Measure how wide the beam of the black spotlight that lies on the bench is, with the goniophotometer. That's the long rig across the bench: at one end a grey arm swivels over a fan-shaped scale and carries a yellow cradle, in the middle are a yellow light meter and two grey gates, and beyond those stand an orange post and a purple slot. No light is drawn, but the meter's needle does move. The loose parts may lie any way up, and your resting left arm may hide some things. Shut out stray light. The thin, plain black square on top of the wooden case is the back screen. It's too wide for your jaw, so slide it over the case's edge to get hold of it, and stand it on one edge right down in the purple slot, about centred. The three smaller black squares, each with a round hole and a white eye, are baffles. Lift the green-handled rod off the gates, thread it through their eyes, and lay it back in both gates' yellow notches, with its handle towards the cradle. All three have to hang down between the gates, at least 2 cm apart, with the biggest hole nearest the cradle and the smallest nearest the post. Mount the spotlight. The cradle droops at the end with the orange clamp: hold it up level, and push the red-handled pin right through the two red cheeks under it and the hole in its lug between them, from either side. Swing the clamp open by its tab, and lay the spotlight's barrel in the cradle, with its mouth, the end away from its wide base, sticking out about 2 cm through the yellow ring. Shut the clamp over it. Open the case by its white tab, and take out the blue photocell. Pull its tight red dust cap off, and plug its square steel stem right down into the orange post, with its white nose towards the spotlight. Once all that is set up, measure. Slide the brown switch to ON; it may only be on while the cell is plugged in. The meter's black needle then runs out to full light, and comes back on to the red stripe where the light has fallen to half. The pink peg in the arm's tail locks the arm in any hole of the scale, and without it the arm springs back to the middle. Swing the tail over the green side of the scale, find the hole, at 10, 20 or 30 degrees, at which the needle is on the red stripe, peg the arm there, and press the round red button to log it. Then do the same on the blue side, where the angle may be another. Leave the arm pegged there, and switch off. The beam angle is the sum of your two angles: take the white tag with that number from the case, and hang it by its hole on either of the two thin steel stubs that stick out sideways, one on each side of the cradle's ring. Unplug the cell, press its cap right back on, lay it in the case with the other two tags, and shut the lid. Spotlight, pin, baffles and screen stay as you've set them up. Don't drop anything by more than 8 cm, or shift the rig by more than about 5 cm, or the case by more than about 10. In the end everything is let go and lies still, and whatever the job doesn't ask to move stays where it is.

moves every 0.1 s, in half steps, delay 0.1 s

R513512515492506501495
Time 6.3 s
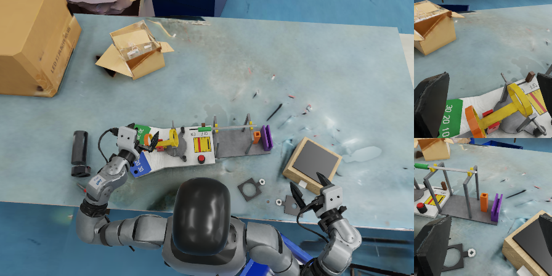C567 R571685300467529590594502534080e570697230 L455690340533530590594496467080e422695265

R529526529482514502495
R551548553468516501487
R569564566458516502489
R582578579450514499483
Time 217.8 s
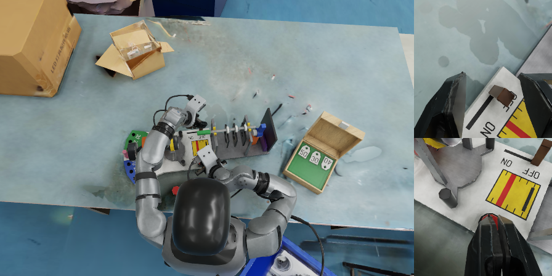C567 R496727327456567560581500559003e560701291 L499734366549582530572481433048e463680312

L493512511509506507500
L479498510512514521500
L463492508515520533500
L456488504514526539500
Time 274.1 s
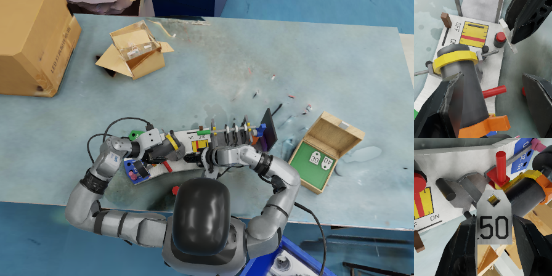C567 R486716323432571521427440467031e560687299 L468704325566572521534496406053e421676275

R496488502 L493484515508496499500
R496488502 L493484515508496499500
R493490509 L493484515508496499500
R487492515502498500490 L495486513506496499500
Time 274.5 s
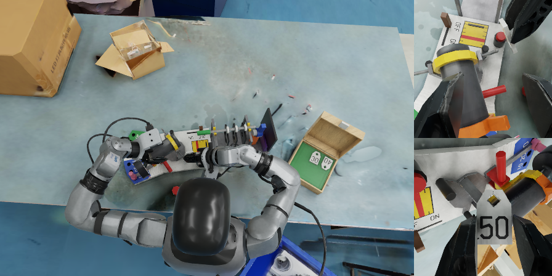C567 R486716323432571521427440467031e559687299 L469704325566572521534496406053e421676275

R486496519 L495486513506496499500
R486498519500496500490 L493486513506494499500
R493498513 L493486513506494499500
R497494508 L493486515506496499500
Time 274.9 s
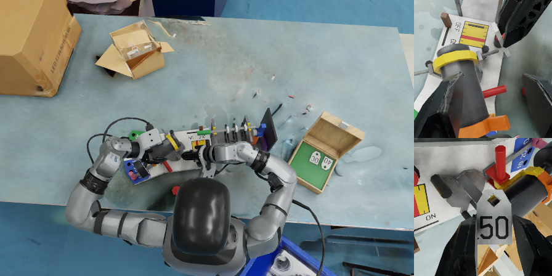C567 R484717326432571519427440467031e557687300 L468704325566572521534496406053e421676275

R498492504 L495484515506496499500
R496490504 L495486513506496499500
R496490504 L493488513506496499500
R496490502 L493488513506496499500
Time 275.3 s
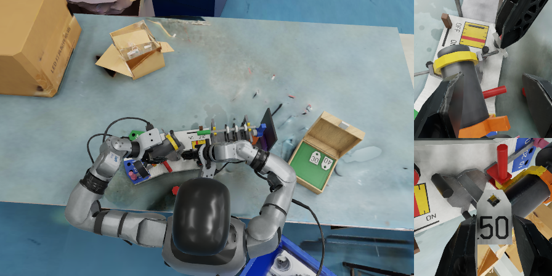C567 R484717326433571519427440467031e557687301 L469704325566572521534496406053e421676275

R496490502 L493486515506496499500
R496490502 L493486513506496499500
R496490502 L493486513506496499500
R496490502 L493486513506494499500
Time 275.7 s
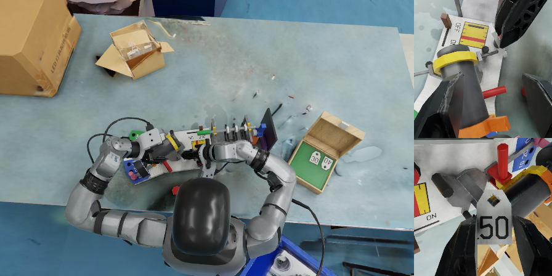C567 R484717326433571519427440467031e556687301 L469704325567572521534496406053e421676275

R496490502 L493484515508494499500
R498492502 L493486515506496499500
R498494502 L493486515506496499500
R498494502 L493488513506496499500
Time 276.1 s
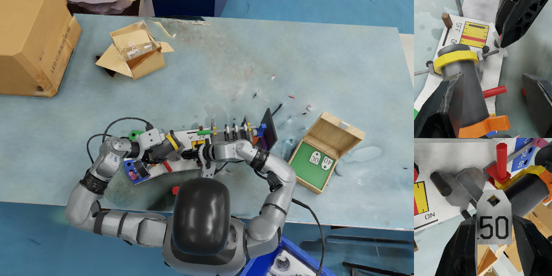C567 R484716326432571519428440466031e556686301 L469703325567571521534497406053e421676275

R498494502 L491488513506494501500
R498494502 L493486513506494499500
R498494502 L493484515506496499500
R498494500 L495484515506496499500
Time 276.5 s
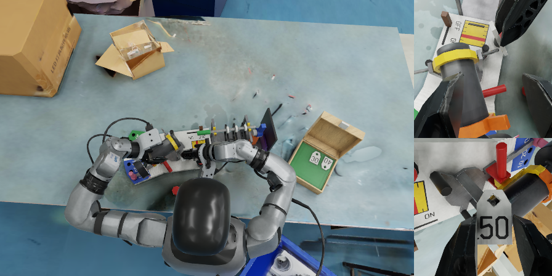C567 R484716326432571519428440466031e556686301 L468704325566572521534496406053e421676275

R498496500 L495486513506496499500
R498496500 L493488513506496499500
R498496500 L493486513506496499500
R498496500 L493484515508496499500
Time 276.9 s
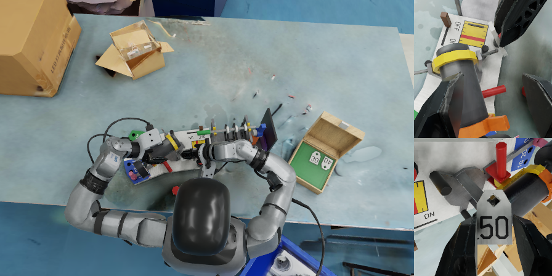C567 R484716326432571519428440466031e556686301 L469704325566572521534496406053e421676275

R500496500 L493484515506496499500
R500496500 L493484515508496499500
L493486513506496499500
L491488513506494499500
L493484515508494499500
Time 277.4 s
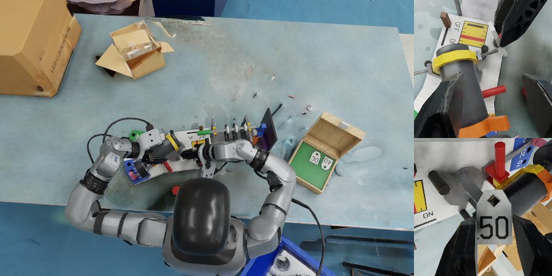C567 R484716326432571519428440465031e556686301 L469704325567572521534496406053e421676275

L493484515508496499500
L493484515506496499500
L493486515506496499500
L493488513506496499500
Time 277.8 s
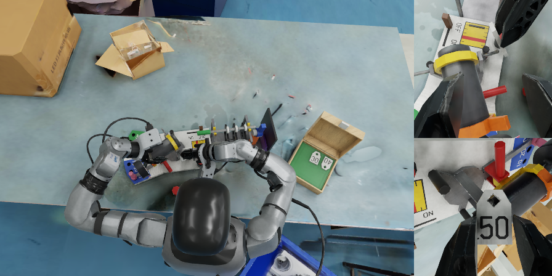C567 R484716326432571519428440465031e556686301 L469703325567571521534497406053e421676274

L493488513506496499500
L493486513506496499500
L495484515506496499500
L495484515506496499500
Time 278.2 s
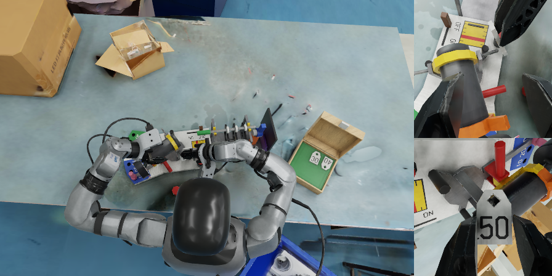C567 R484716326432571520428440465031e556686301 L469704325567571521534497406053e421676274

L493486513506494501500
L491488513504494500500
L491488513506494499500
L493486515506496499500
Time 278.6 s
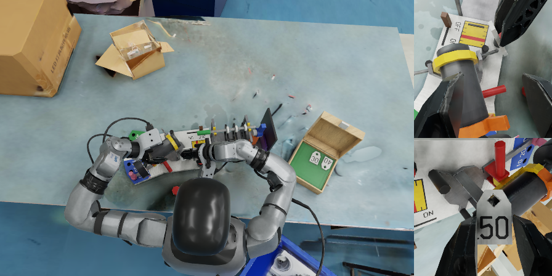C567 R484716326432571520428440465031e556686301 L468704325566572521534496406053e421676275

L493484515508496499500
L495484515508496499500
L493488513506496499500
L493484515506496499500
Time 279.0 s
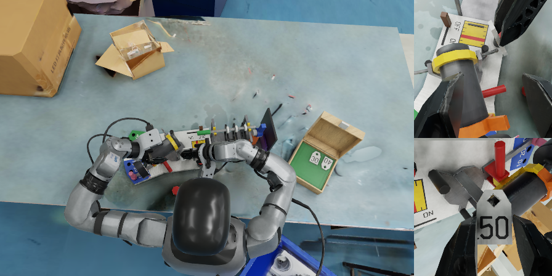C567 R484716326432571519428440465031e556686301 L468704325566572521534496406053e421676275

L493484515506496499500
L493486515506496499500
L493488513506494499500
L493486513506494499500
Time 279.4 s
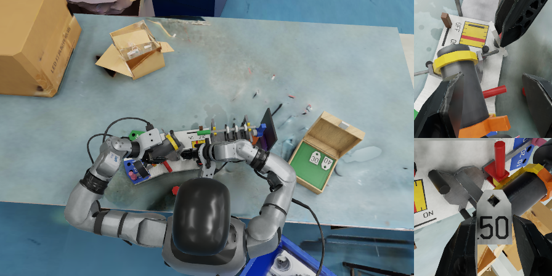C567 R484716326432571519428440465031e556686301 L469704325566572521534496406053e421676275

L493484513506496499500
L493484515506496499500
L493486513506496499500
L493488513506496499500
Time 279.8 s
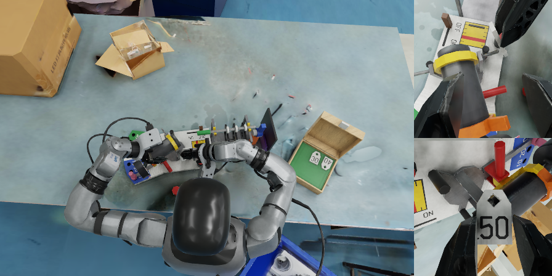C567 R484716326432571519428440465031e556686301 L469704325566572521534496406053e421676275

L493486513506496499500
L495482515508496499500
L493484515508496499500
L493484515508496499500
L493484515506496499500
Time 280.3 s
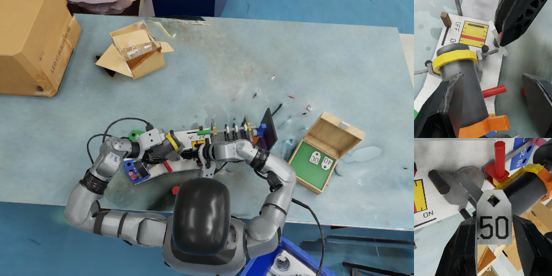C567 R484716326432571519428440465031e556686301 L468704325566572521534496406053e421676274

R498502500498500498490 L495484515506496499500
R498506502 L493486513506496499500
R498506502 L491488513506494499500
R500504500 L493486513506494499500
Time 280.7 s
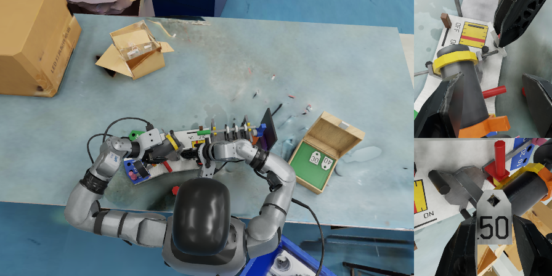C567 R484716327432571519427440467031e556686301 L468704325566572521534496406052e421676275

R496504502 L495482515508496499500
R491506509 L495486515506496499500
R489508513 L493486515506496499500
R492510517 L493488513506496499500
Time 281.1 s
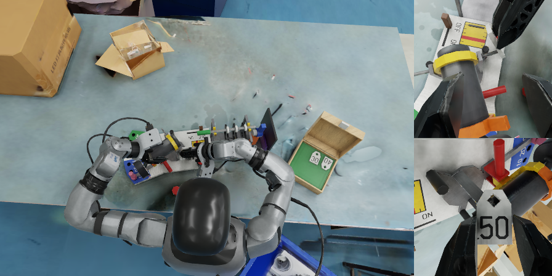C567 R483717327432571518428439467031e555686302 L469704325567572521534496406052e421676274

R493506511 L493486513506496499500
R497504506 L493486515506494501500
L493484515508496501500
L493488513506496499500
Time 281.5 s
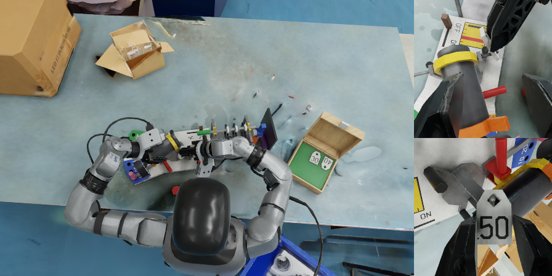C567 R482717329432571519428439467031e554686302 L469703325566572521534497406052e421676275

L493488513504496500500
L493484515508496499500
L493486513506496499500
L491488513506494499500
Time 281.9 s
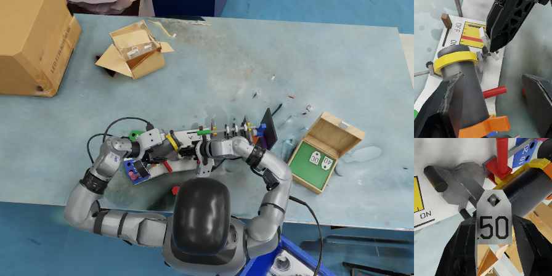C567 R482717329432571519427440466031e553686302 L469704325566572521534496406052e421676275

L493482515508496499500
L493484515508496499500
L495484515506496499500
L495484515506496499500
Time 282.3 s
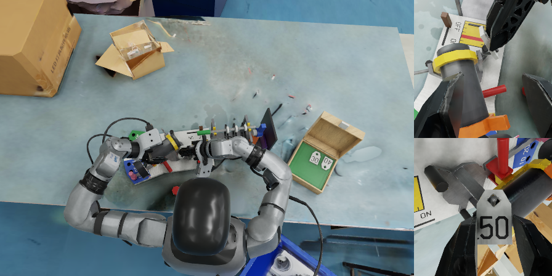C567 R482717329433571519427440466031e553686302 L469704325566572521534497406052e421676274

L493486513506496499500
L491490513504494500500
L491486515506494499500
L493482515508496499500
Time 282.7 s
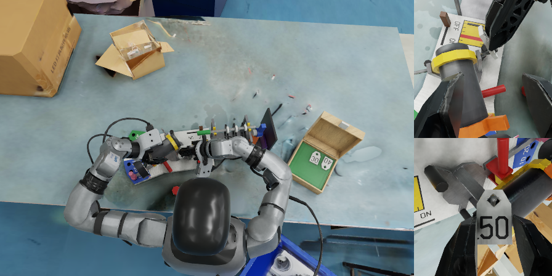C567 R482717329433571519427440466031e553686302 L469704325566572521534496406052e421676274

L493486515506496499500
L493486515506494499500
R496500504 L493486515506494499500
R495502509 L491488513506494499500
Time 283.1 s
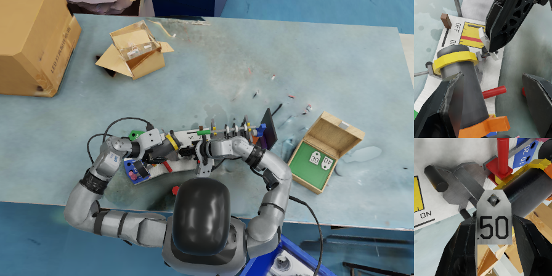C567 R482717329432571519427440466031e553686302 L469704325567572521534496406052e421676274

R493504513 L491486513506496499500
R493506513 L493484515508496499500
R497504508498500498522 L493484515508496499500
R500502504498500498522 L493484515506496499500
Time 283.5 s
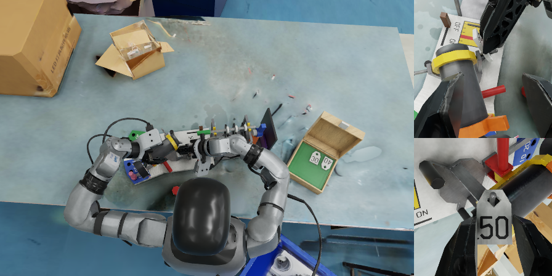C567 R480718331433571519427440466034e551686303 L469704325567572521534496406052e421676274

R500500502498500500517 L493484515506496499500
R500500498 L493486515506496499500
L491488515506494501500
L491488515506494501500
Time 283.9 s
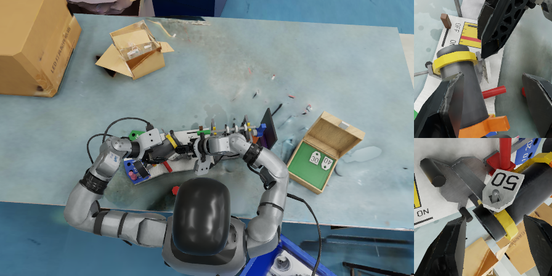C567 R480718331433572518427441466051e551685303 L469703325567571521533496406052e421675274

R508488501 L493488513506494499500
R515476505 L493486513506496499500
R519468506 L493484515506496499500
R519466510 L493484515506496499500
